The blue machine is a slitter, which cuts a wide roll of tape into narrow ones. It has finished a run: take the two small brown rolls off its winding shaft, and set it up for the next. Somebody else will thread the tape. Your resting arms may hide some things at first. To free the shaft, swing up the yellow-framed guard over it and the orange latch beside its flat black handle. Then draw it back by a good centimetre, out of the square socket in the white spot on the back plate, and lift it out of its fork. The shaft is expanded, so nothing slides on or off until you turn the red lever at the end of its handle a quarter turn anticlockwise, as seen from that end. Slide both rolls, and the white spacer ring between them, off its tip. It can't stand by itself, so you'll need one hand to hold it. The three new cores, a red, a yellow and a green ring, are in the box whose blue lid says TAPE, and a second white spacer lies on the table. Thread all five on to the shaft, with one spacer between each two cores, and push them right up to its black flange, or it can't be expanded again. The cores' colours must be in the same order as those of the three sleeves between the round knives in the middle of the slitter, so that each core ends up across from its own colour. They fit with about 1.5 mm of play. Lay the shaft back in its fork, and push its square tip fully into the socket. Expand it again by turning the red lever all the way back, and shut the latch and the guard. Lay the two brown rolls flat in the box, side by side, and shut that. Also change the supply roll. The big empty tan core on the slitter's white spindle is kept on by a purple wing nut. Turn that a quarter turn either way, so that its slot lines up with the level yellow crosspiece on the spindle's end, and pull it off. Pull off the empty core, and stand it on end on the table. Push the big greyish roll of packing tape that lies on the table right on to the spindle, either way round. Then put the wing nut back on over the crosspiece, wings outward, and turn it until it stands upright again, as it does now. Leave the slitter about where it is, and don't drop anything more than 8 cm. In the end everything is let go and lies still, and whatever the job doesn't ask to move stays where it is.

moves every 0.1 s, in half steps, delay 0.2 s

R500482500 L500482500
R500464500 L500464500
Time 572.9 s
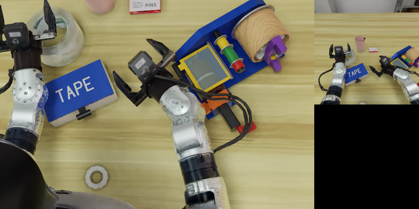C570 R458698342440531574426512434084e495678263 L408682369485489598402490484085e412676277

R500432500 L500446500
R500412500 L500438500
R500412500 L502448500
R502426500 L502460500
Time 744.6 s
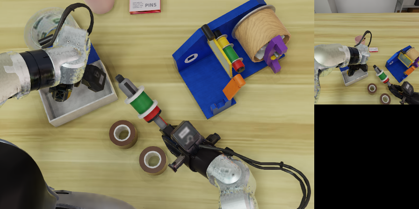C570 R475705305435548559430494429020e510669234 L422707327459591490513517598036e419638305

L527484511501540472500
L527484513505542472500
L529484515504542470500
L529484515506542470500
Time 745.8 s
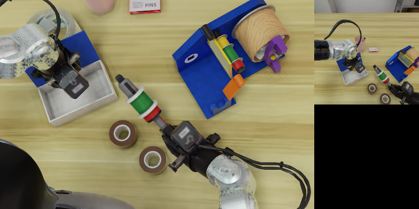C570 R475705305435548559430494429020e510669234 L430702332504599510574490566036e400629302

L532480506512538469500
L530480506512538469500
L530480504512538469500
L530478504515538471500
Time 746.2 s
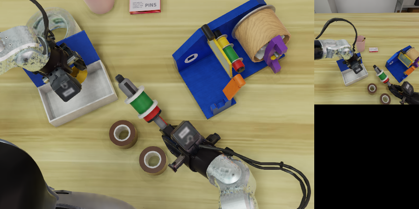C570 R475705305435548559430494429020e510669234 L435700333523597513585474547036e396629301

L530476504515538471500
L530474502515538471500
L528472503512538469500
L530472500512538469500
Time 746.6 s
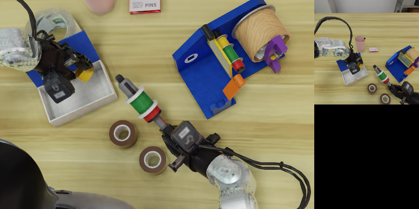C570 R475705305435548559430494429020e510669234 L440697333543590512587456521036e395630300

L528470501513538471500
L530470496511538471500
L532468496511538471500
L532468494509536472500
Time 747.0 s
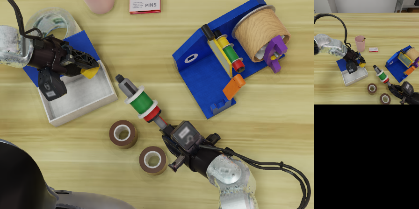C570 R475705305435548559430494429020e510669234 L444694333557582507582443501036e396632300

L532466494509538472500
L532466494507538474500
L532464492507538476500
L532460494505538476500
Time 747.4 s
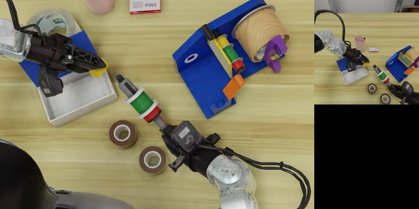C570 R475705305435548559430494429020e510669234 L449690331570571495569431480036e401633302

L518472497503524486500
L502486504504510496500
L498490504
L502490504
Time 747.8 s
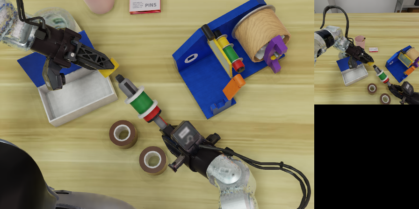C570 R475705305435548559430494429020e510669234 L454685329575563481556424467036e408633305

L504490504
L504490506
L504492504
L504494504
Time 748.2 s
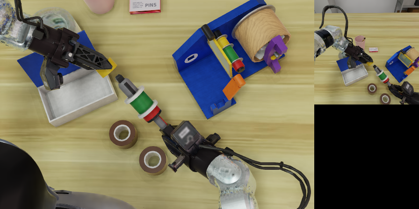C570 R475705305435548559430494429020e510669234 L454685329575563481556424466036e408633305

L504496502
hold
hold
hold
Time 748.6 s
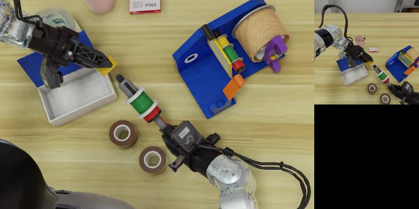C570 R475705305435548559430494429020e510669234 L454684329576563482555424466036e407633305

hold
L508504494
L513510487
L519512479
L519516477
L521514477496498496500
L523514477
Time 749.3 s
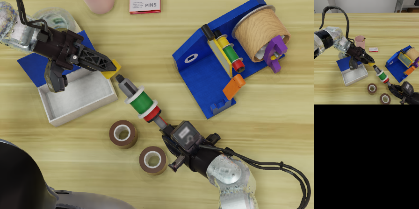C570 R475705305435548559430494429020e510669234 L456686327575564482556425464036e406633304

L523514477
L521514479
L519512481
L513514481
